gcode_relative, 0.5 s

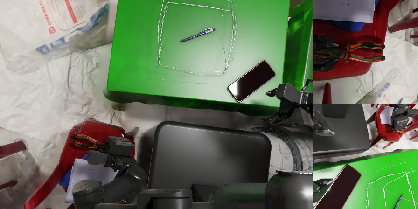R 278 -123 132, 2 54 -84, 94 -29 -16, 84. L 115 492 -151, 25 51 -82, 96 -25 13, 24. Camera 228 262 1165, 6 0 -100, 0 -100 0

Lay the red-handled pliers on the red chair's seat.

T1 G91 G1 X0.0 Y0.0 Z0.0 A0.0 B0.0 C0.0 S85.1
T2 G91 G1 X0.6 Y4.9 Z-23.2 A0.6 B3.6 C2.6 S0.0
